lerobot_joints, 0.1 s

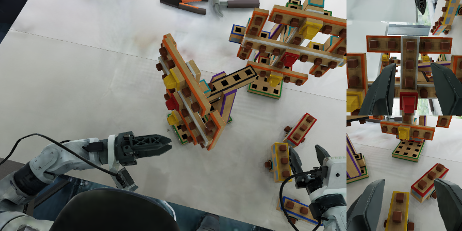R joints 21 -63 -23 -16 65 14 17, 296 -282 142, 91 28 -32, 29 -96 -1, 55. L joints -14 58 -15 -31 29 -32 -9, 223 15 190, 35 -94 1, 0 -1 -100, 37. Camera 90 -33 687, 37 9 -92, 24 -97 0
{"right_j1.pos": 21.3, "right_j2.pos": -63.4, "right_j3.pos": -22.8, "right_j4.pos": -16.4, "right_j5.pos": 64.9, "right_j6.pos": 14.0, "right_j7.pos": 17.0, "right_grip.pos": 67, "left_j1.pos": -13.6, "left_j2.pos": 58.1, "left_j3.pos": -15.5, "left_j4.pos": -31.4, "left_j5.pos": 28.7, "left_j6.pos": -31.5, "left_j7.pos": -8.8, "left_grip.pos": 45}

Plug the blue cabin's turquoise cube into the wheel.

{"right_j1.pos": 21.3, "right_j2.pos": -63.4, "right_j3.pos": -22.8, "right_j4.pos": -16.4, "right_j5.pos": 64.9, "right_j6.pos": 14.0, "right_j7.pos": 17.0, "right_grip.pos": 68, "left_j1.pos": -16.0, "left_j2.pos": 55.6, "left_j3.pos": -17.7, "left_j4.pos": -31.4, "left_j5.pos": 29.9, "left_j6.pos": -29.6, "left_j7.pos": -10.3, "left_grip.pos": 45}
